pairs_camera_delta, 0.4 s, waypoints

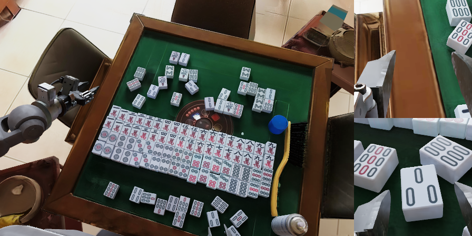R 133 368 891, -14 -58 80, 99 -15 7, 51. L -313 -119 989, 35 -46 82, 91 39 -17, 44. Camera 992, 0 -39 -92

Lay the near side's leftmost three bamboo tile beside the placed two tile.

R: position x=-7 y=-20 z=+25 rotation rx=+0.2 ry=-0.5 rz=-1.1 grip=+1 | L: position x=+0 y=+0 z=+0 rotation rx=+0.1 ry=+0.0 rz=-0.1 grip=+1
